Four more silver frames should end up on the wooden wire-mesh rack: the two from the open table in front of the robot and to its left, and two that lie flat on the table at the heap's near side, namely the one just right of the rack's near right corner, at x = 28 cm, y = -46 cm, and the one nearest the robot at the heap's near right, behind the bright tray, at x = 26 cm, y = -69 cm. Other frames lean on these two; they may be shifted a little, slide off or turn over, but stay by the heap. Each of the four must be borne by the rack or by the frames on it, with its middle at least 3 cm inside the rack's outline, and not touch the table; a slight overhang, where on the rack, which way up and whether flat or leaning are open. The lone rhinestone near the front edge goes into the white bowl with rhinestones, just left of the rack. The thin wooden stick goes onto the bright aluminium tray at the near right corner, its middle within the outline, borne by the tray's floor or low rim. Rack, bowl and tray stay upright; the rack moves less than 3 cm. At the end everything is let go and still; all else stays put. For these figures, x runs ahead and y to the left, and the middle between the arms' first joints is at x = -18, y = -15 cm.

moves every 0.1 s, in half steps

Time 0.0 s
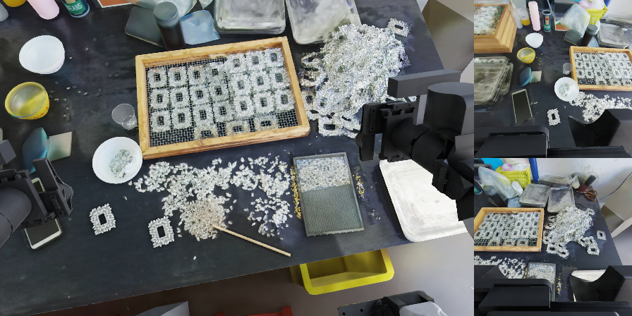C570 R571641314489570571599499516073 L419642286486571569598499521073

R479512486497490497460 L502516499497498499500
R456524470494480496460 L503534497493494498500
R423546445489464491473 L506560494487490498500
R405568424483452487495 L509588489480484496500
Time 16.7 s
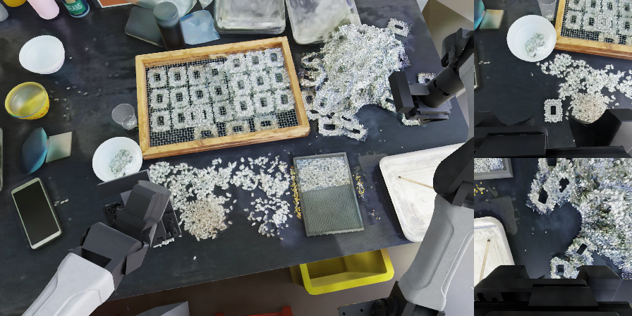C570 R622684347489599498495501600032 L458680274481589542595505532074

R502518512 L501542497508494499500
R502510512 L506526511510496499500
R502504512 L507518515508498499500
R502502512 L503518509506498500500
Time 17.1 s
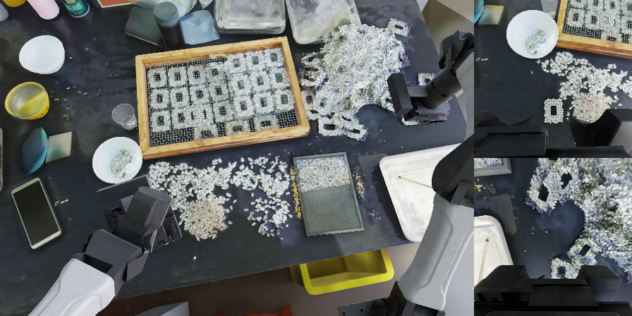C570 R623686346489599497495503600032 L458681274482588544594503534074

R500502513 L502522506
R500502513 L501522504
R502502512 L501518502
R501504510 L501514502
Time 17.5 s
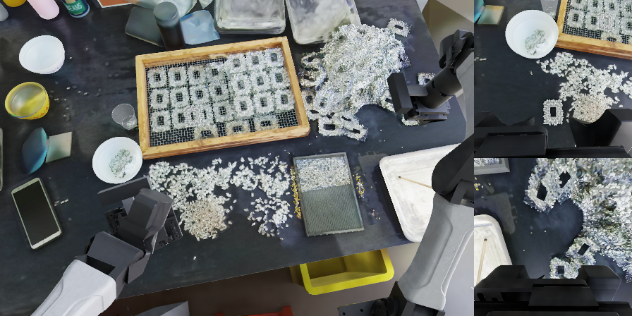C570 R623686347490599498495502600032 L458683274481587546594502534074

R500504506 L501510502
R499502504 L500510500
L499510496
L498510494
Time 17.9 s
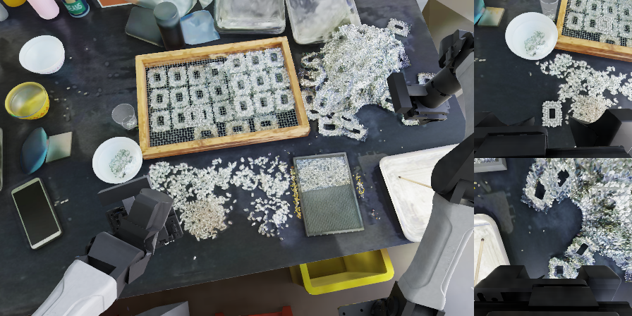C570 R623686348490599498495501600032 L459683275481586547594501534074

L498510494
L499506496
L499504496
hold
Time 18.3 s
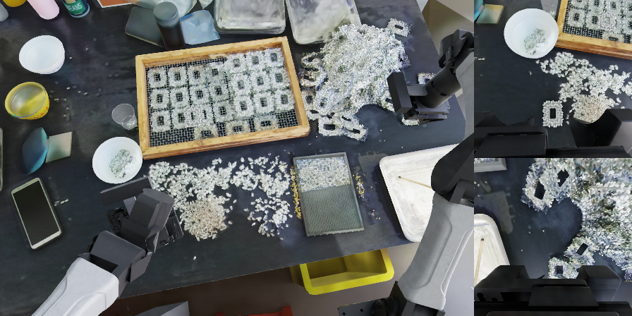C570 R623686348490599498495501600032 L458684275481587546594503534074

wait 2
R497510499 L503510501
R497518499 L506520504
R497520497 L506520504
R497522491 L504520507
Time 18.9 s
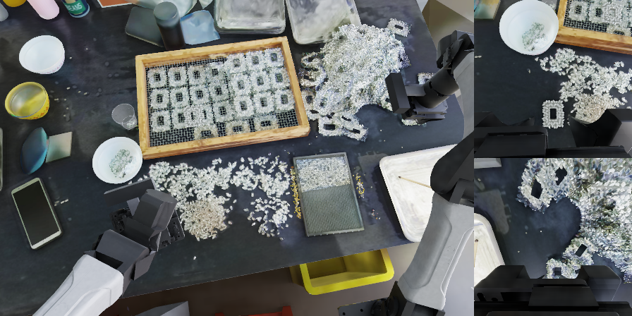C570 R623688349490600500495500600032 L458687274480588544594504534074

R497518491 L505514509
R499514490 L506512511
R499512490 L503512509
R499514490 L503512509
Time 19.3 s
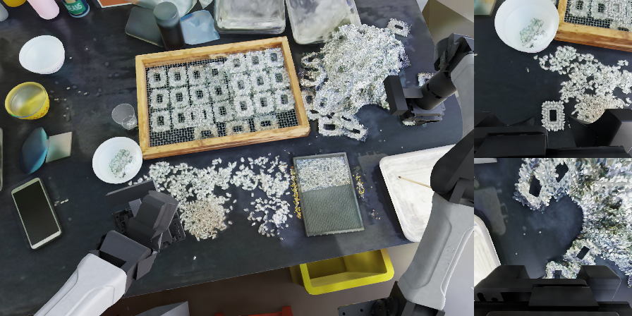C570 R623690349490600500495500600032 L459689274480588544594504534074

R499514490 L505512509
R499518490 L505514509
R498518488 L503508509
R498518488 L503504509
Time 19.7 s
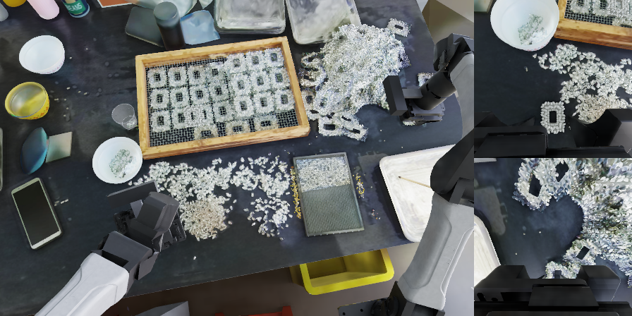C570 R623690349491600500495500600032 L459691274480588544594504534074

R498518488 L503502509
R498518488 L503502509
R498518488 L502502508
R498518488 L502502508
R498518488 L502502508
R498518488 L502502508
R498506486 L502502508
R497496484 L502502508
R498496486 L502502508
R498496486 L502502508
R499496485 L502502508
R498496486 L502502508
R498496486 L502502508
R498496486 L502502508
R499496485 L502502508
R498496486 L502502508
R497490478494502502500 L502502508
R499482471493504504500 L502502508
R499482471493504504500 L502502508
R498482473493504504500 L502502508
R496484474495502504500 L502502508
R496484476495502504500 L502502508
R496484476495502504500 L502502508
R496484474493502504500 L502502508
R494484477495502504500 L502502508
R495484478 L502502508
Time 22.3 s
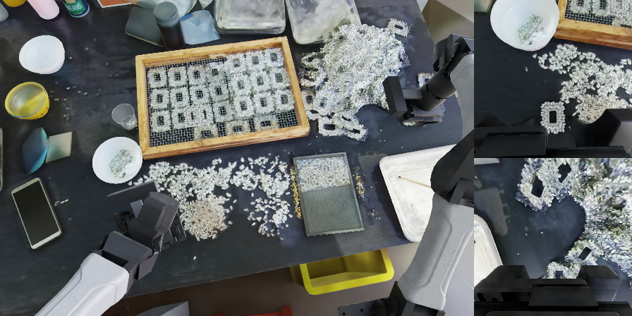C570 R623690347491600497495502600032 L459691274480588544594504534074

R497484484 L502502508
R502480499 L502502508
R504482507506502498500 L502502508
R505488509 L502502508
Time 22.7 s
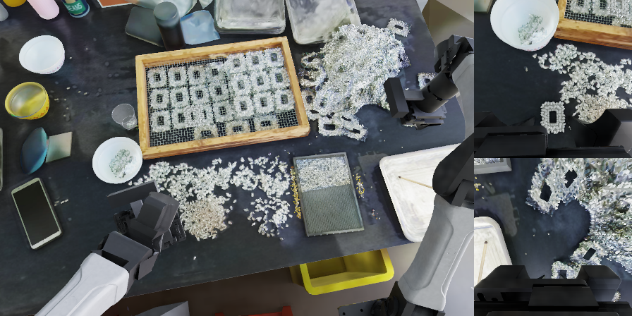C570 R622688345490599496495504600032 L459691274480588544594504534074

R504496507 L502502508
R504500507 L502502508
R504500505 L502502508
R502500506 L502502508
R501500504 L502502508
R501500504 L502502508
R501500504 L502502508
R501500504 L502502508
L502502508
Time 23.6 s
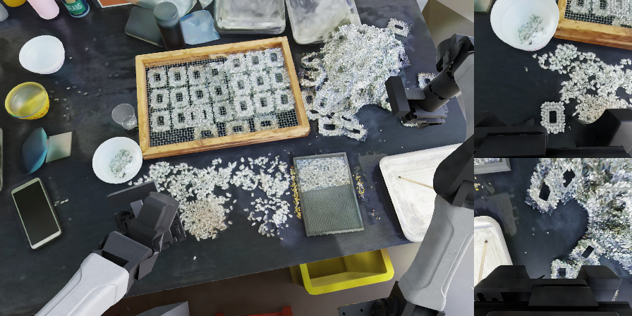C570 R622687345490599497496503600032 L459691274480588544594504534074

L502502508
R500504500 L502502508
R500504500 L502502508
R500504500 L502502508
R501512502 L502502508
R501518502 L502502508
R501522502 L502502508
R501528502500498500500 L502502508
R501532502 L502502508
R500536500 L502502508
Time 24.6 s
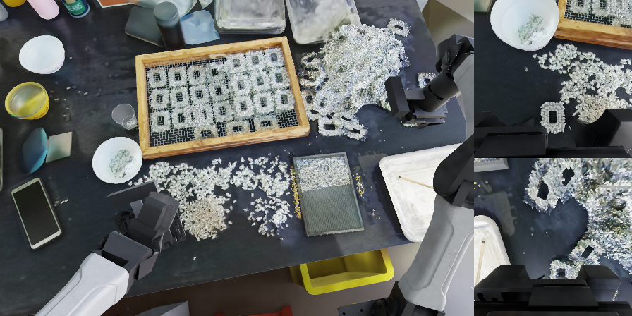C570 R623688346491600497496502600032 L459691274480588544594504534074

R500536500 L502502508
R501528502 L502502508
R501522502 L502502508
R501520502 L502502508
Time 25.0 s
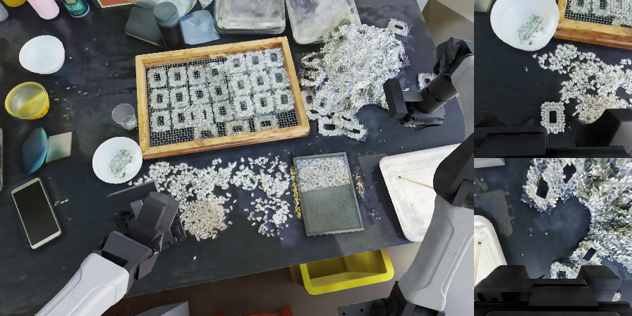C570 R623690346491600497496502600032 L459691274480588544594504534074

R500520500 L502502508
R499520498 L502502508
R499520498 L502502508
R499514498 L502502508
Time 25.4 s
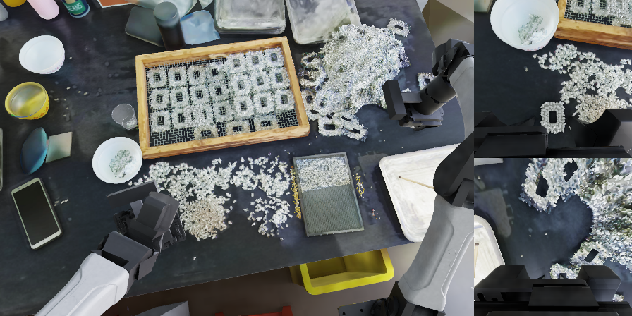C570 R623691346490600497496503600032 L459691274480588544594504534074

R500510500 L502502508
R500510500 L502502508
R500508500 L502502508
R500508500 L502502508
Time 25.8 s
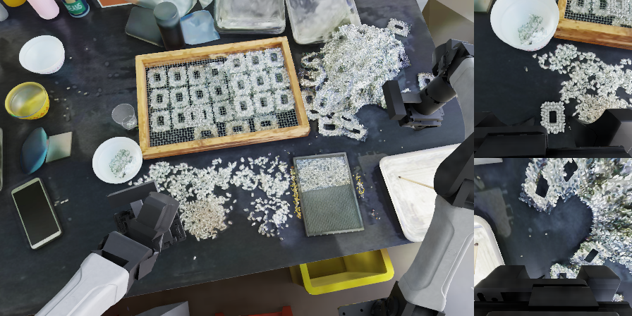C570 R623691346491600498496502600032 L459691274480588544594504534074

R500508500 L502502508
R500508500500500500468 L502502508501500497460
R500508500500500500468 L502502508501500497460
R499508490496500501482 L501502504502500499460
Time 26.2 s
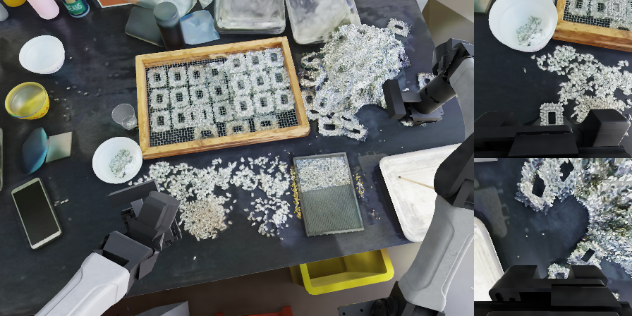C570 R623691347490600500495500600014 L459691275481587545594503534046

R499508490494500500487 L498500501500500500460
R499508490494500500487 L498500501500500500460
R499508490494500502487 L498500501500500500460
R499508490
R499508490
R499508490
R499508490
R498508492
R498508494
R498508494
R498506494
R498506494
R498506494
R499506496
R499506496
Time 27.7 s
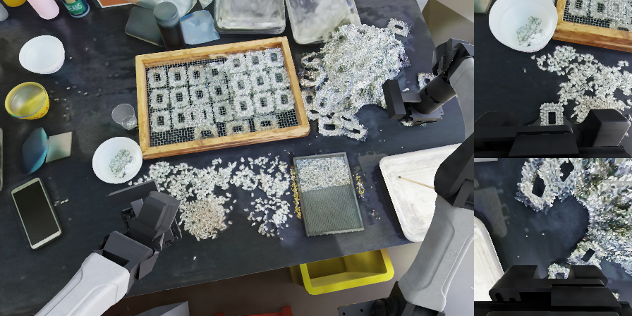C570 R623691347490600500495500600014 L459691275481587545594503534046

R499502485 L500492500
R501500477 L500482500
R500494468 L501466502
R500490462 L501450504
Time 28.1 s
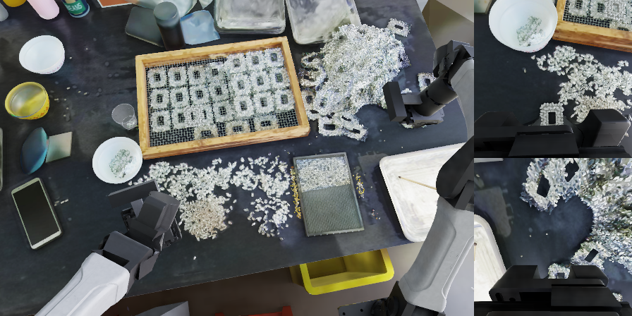C570 R623691346490600499495500600014 L459691275481587545594503534046

R501468466 L501426515
R501446470 L502406527
R500414475 L500394538
R501382477 L497396535
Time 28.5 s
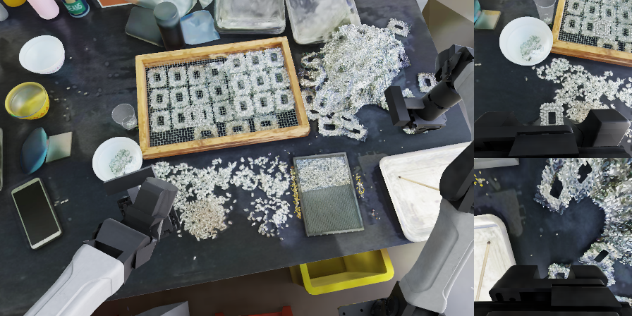C570 R623690340488599493494507600013 L460681281481586547594502535046

R500386494508502498490 L494426515
R501404515517502494490 L492456496492504502490
R499434515515502495490 L492480482489504504490
R499440517517502494490 L494486481490502501490
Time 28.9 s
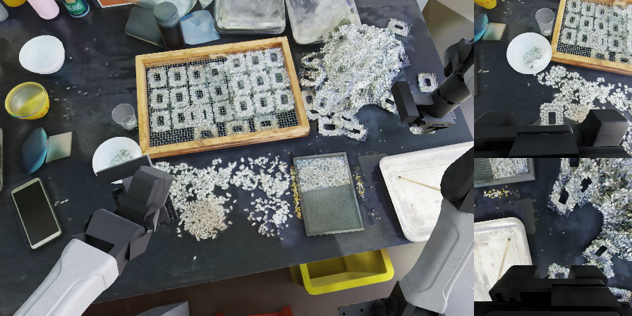C570 R622684337487599489495510599013 L460676282481586547594502535046

R502440525519500494490 L496482489494502500490
R504442530523500493490 L498480494
R504442530523500493490 L501482496
R502448525519500494490 L502484499
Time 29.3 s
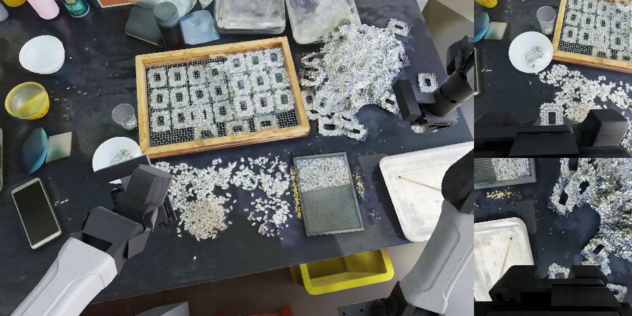C570 R623681338488599492495508600013 L459675282480587545594503535046

R502460520515502495490 L502492499
R503478516511502496490 L501494497
R502498508 L500494500
R499510504 L501494502
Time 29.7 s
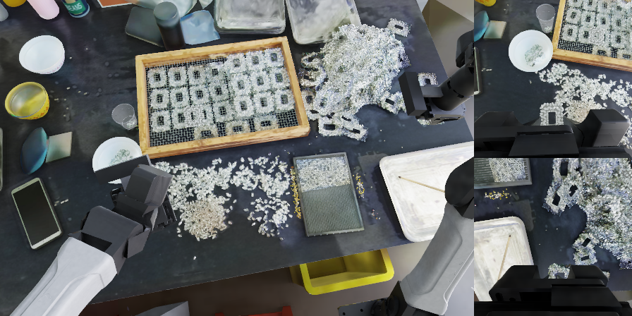C570 R623675340490599499496501600013 L459674281481588544594504534046

R500512500 L501494504
R499512496 L501494504
R498512494 L501494504
R498512494 L501494504
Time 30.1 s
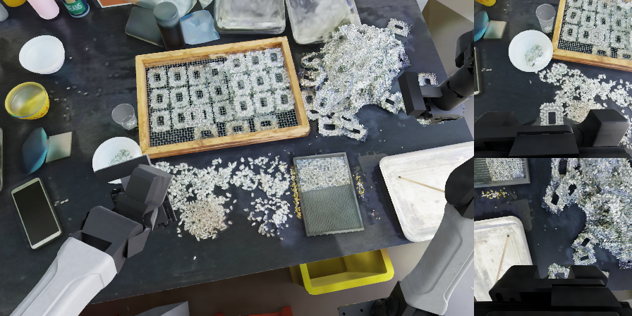C570 R623676340490600499496500600013 L459674281481588544594504534046

R498508494 L501494504
R499506496 L501494504
R499504498 L501496504
hold
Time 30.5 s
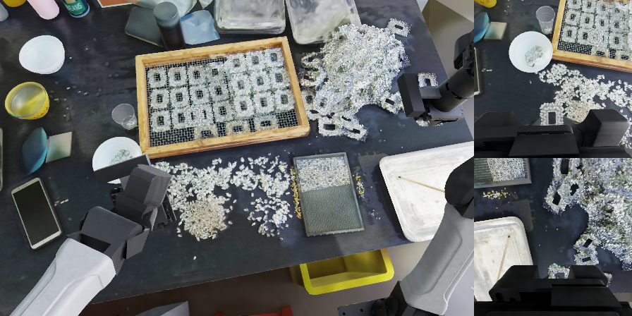C570 R623676340490599498496502600013 L459674281481588544594503534046

hold
hold
R474500504 L501496521
R450498508503500501490 L500490538502504499490
R408498514505500503490 L498486566500506500490
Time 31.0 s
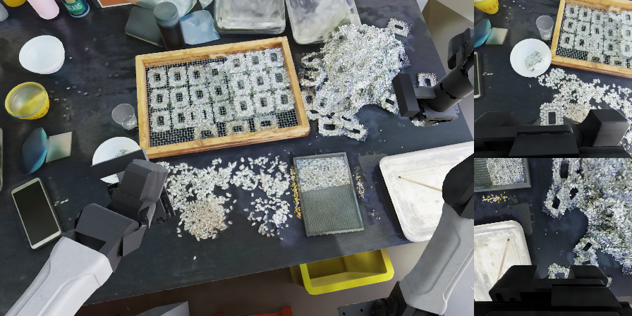C570 R619678340490599497495503600013 L459670285482586548594500534046

R380490518510500505490 L499498580494510502490
R359480525516502505490 L500518595489512506490
R353476532521506506490 L500528597487514506490
R349478533522508510490 L500534601487516504490
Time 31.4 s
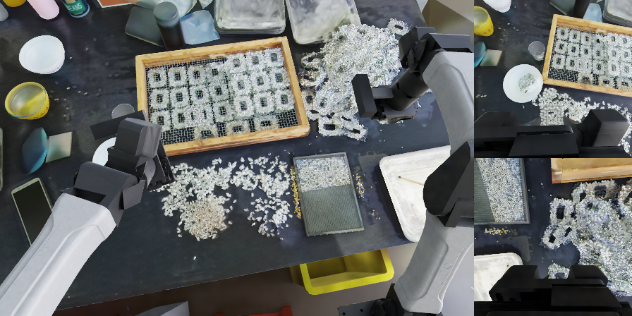C570 R596677343491600500492499600013 L459666304484584552595498531046

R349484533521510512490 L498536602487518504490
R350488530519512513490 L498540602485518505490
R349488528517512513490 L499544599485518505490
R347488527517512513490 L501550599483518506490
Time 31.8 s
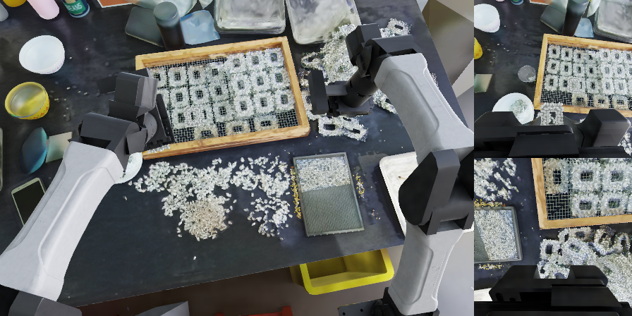C570 R575676346489599508492492599013 L459664323487583555596498526045

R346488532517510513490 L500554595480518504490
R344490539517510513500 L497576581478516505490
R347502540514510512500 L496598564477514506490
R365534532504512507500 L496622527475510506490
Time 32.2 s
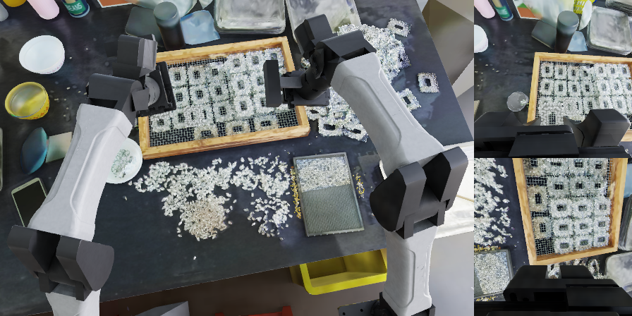C570 R545670351481596521493478597000 L459666345490581558598498520045

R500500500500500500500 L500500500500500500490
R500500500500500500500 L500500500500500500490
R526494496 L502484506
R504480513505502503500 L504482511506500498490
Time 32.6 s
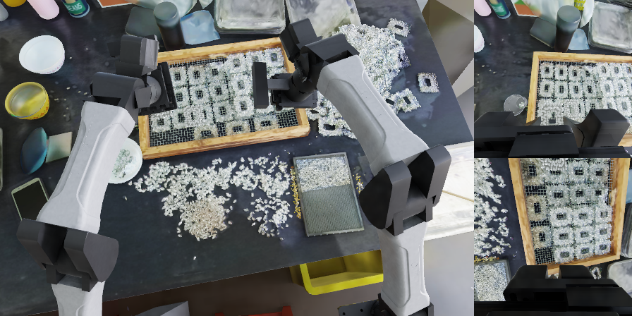C570 R542672351481596519494479598000 L459667346490581558598498519045

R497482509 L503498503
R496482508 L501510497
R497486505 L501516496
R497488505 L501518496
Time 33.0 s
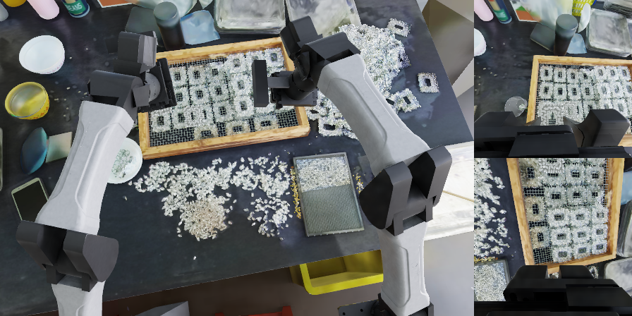C570 R541671351481596521494478597000 L459665347491580560598497519045

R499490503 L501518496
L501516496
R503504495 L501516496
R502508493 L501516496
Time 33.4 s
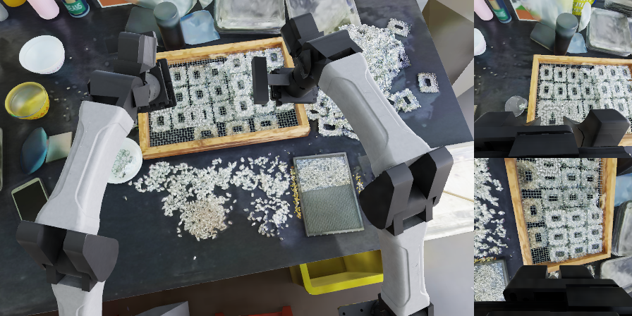C570 R541669352480595523494476597000 L459666347491580559598497519045

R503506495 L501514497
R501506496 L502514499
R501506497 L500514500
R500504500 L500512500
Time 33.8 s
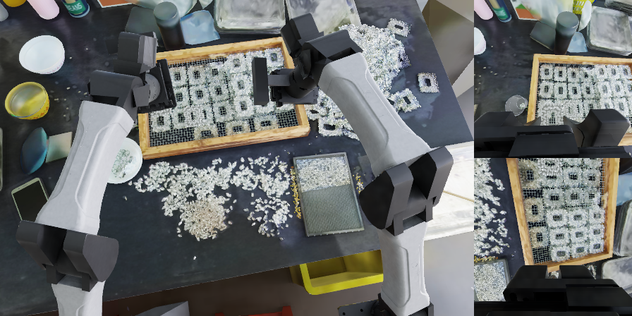C570 R541669352480596522494477597000 L459666346491580559598498519045

R500504500 L500512500
R500504500 L500510500
R500506500 L500508500
R500504500 L500506500
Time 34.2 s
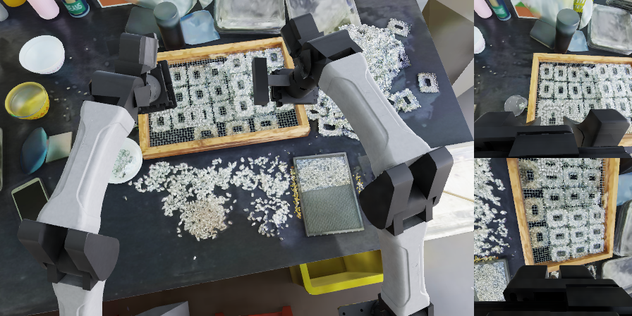C570 R541669352480596522494477597000 L459667346490581558598498519045

R500504500
R500504500
R500504500
R523506499496502501540 L502520499496500501490
R546506498492504502540 L502536499492502501490
R580506493485506505537 L501560497484502503490
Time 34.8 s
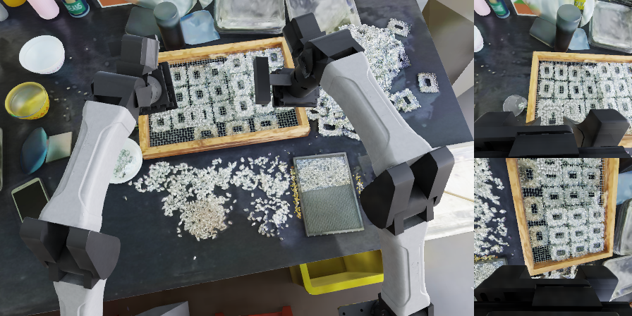C570 R544669352480596521495477597037 L459670346490582556598499519045

R612506488477508507516 L503574497480504502490
R628508481473508509500 L502566493484504503490
R628506479472508511500 L500552487488504502490
R601512480474504511500 L501530489496504501490
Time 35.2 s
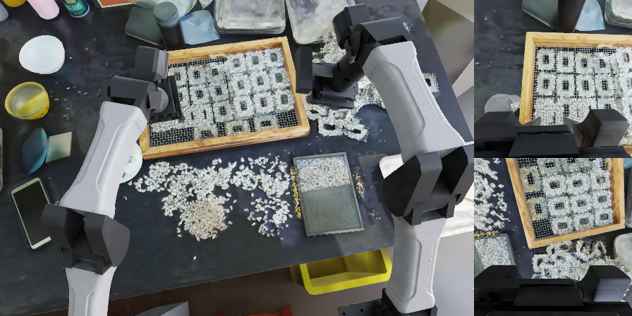C570 R563669352479597514504487599045 L459682345489587548598502519045

R578524483477500512500 L503516501
R550536479476496510500 L504498511510504499490
R533540479478496509500 L506488517512504498490
R511528484485494507500 L505488515512504498490
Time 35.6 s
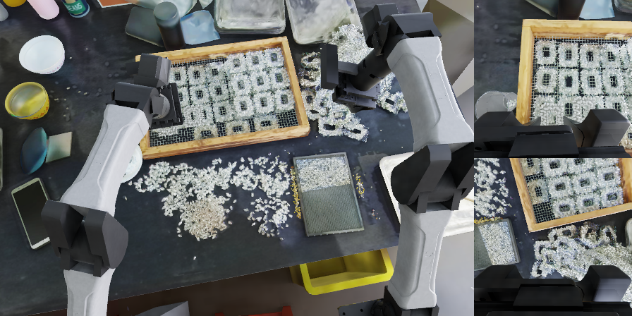C570 R575672351476597506507495600045 L458687343489589545598503519046

R503516489492496507500 L505488515510504499490
R498508494496496506500 L504488513508502499490
R499508496496498506500 L504488513508502499490
R501508496 L504488513508502499490
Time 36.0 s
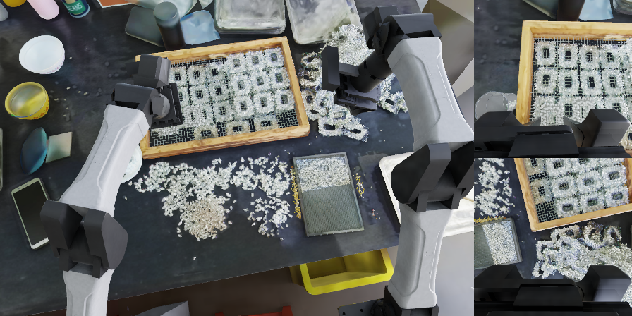C570 R575672349475597503506498600045 L458687344489588546598503518046

R501508497 L504488513508502499490
R502510499 L503488509506502498490
R502508499 L502490506
R500506500 L501490502
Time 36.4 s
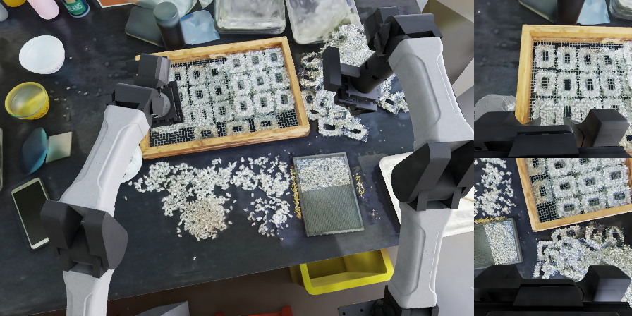C570 R575674349473596502505500600045 L459687345489587548598502518046

L503490501
L502490499
L502490499
L502490499
L502492499
L500492500
L500492500
L500492500
L502492499
L500492500
L500492500
L500492500
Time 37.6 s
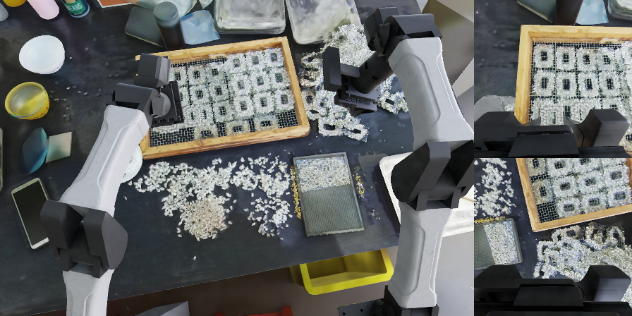C570 R575674349473596502505500600045 L459687345490587548598502517046

L500492500
L500492500
L500492500
L498492501
L498492501503500501529
L498492501503500501529
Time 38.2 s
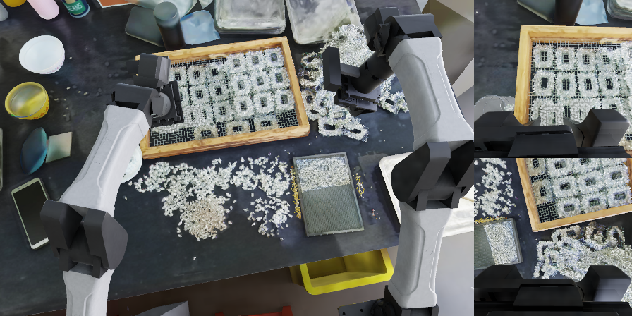C570 R575674349473596502505500600045 L459687345490587548598501517056

L500494500503500501528
L497500499501500502508
L497510497
L497516499
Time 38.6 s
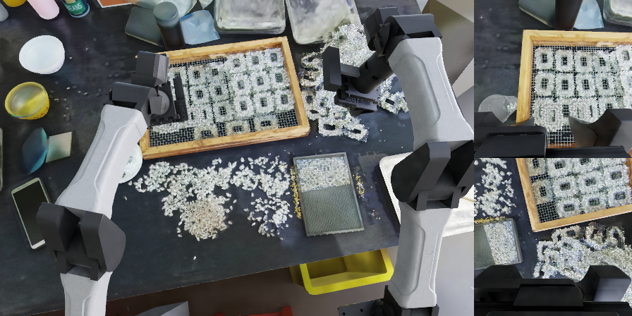C570 R575674349473596502505500600045 L459685345491587549598501517074

L498514501
L499508504
L499508504
L499506504
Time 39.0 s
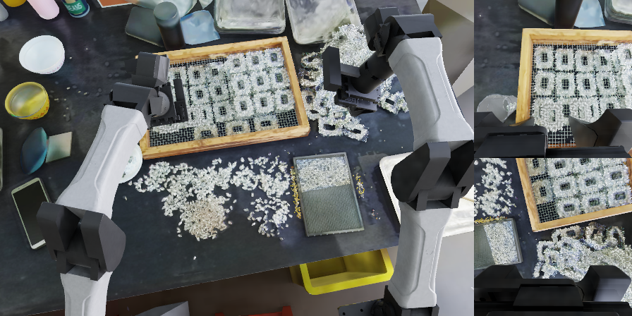C570 R575674349473596502505500600045 L459685345491587549599501517074

L499506503
L498508501
L500508500
L500508500
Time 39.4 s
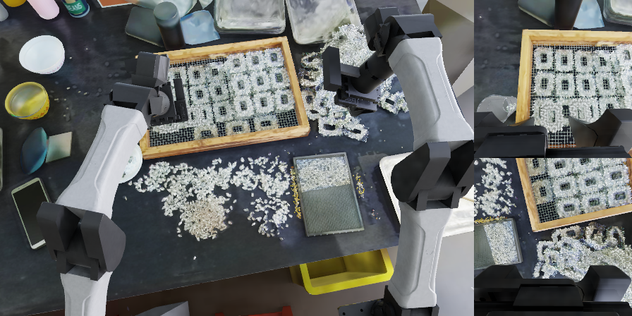C570 R575674349473596502505500600045 L459685345491586550599501517074

L499508498
L497508499
L497508499
L499508498
L499508498
L499508498
L497508499
L497508499
L497508499
L499508498
L499506498
L499506498
L498506501
L500504500
L498504501
L500504500
L500504500
L500504500
hold
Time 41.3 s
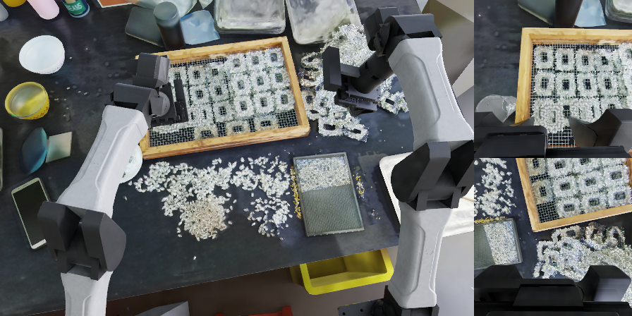C570 R575674349473596502505500600045 L459686345490587549599501517074

hold
hold
R492506496509492497484 L500468494
R484512489517486494484 L498442488
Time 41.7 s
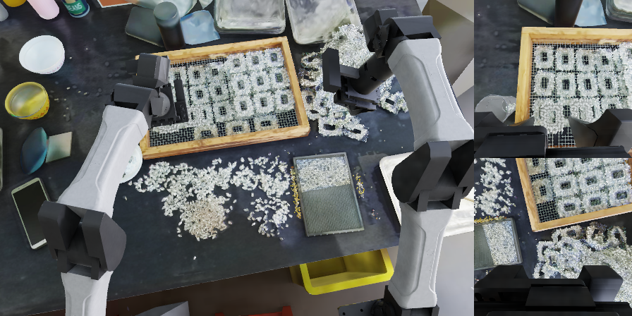C570 R575676347473596500505501600029 L459686345490587549599502517074

R479516486527480491495 L505408456491504499500
R470500506541474491507 L509382424483506499500
R475492532548474493500 L521408373472510499500
R484494541544478494500 L536446328464514499500
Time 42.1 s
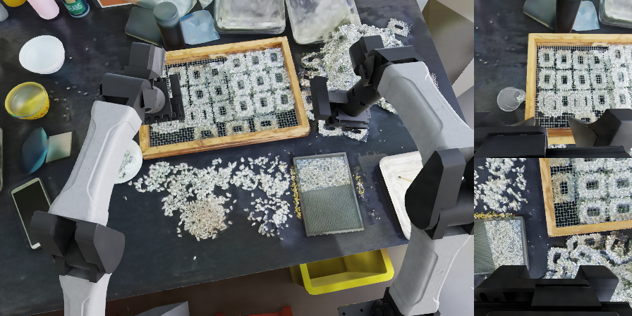C570 R571681341476597504494494600030 L459676337490590543599504516074

R495498544534486495500 L551470296461518498500
R499502534524492496500 L560468304468518494500
R500494525518494496500 L562464324475516489500
R501488515514496498500 L559464335479512486500
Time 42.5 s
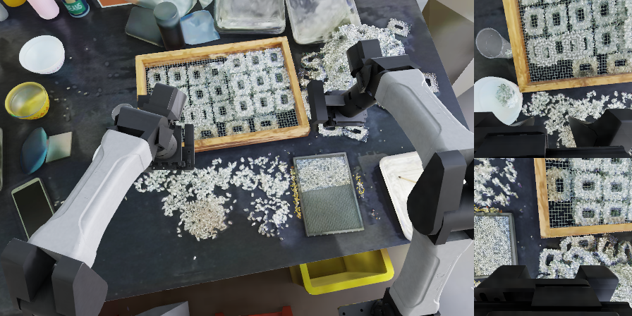C570 R571683345477597513491485599030 L465678306490597523599510503074

R501486508510496499500 L558470336479508486500
R499486503508496499500 L558474329477508487500
R501484502506496498500 L557488328475508487500
R500484500506496498500 L557498328473506488500
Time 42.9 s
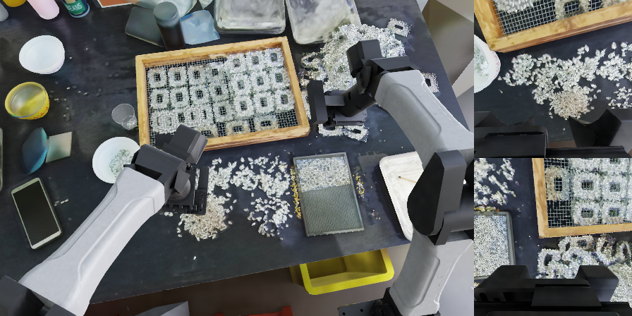C570 R571684346477596514491484598030 L473680280491599510599509494074

R500486500506496498500 L546518352477502489500
R498486501 L539534382481500487500
R499492503 L530530425491496486500
L531520460503492484500
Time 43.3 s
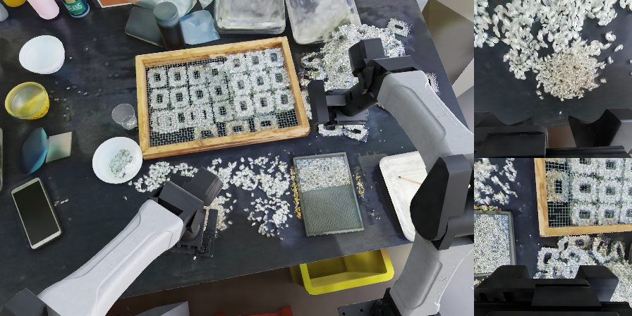C570 R571681346478596516489481598030 L475688260489599495599511489074

L532498489511492482500
L532484502513494481500
L530474507511494484500
R499504498 L525472505510494484500
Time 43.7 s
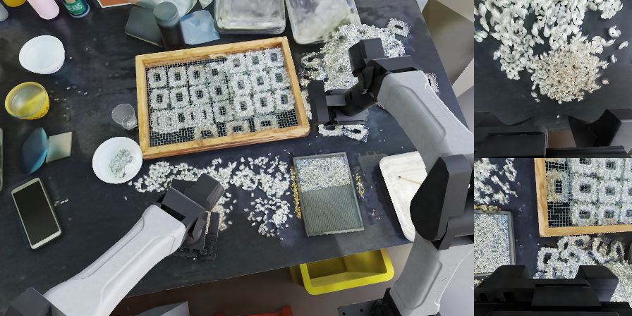C570 R571681346478596516489481598030 L476691260490599496599509490074

L523472499508494485500
L523472499508496485500
L518476498506496487500
L511486496504498492500
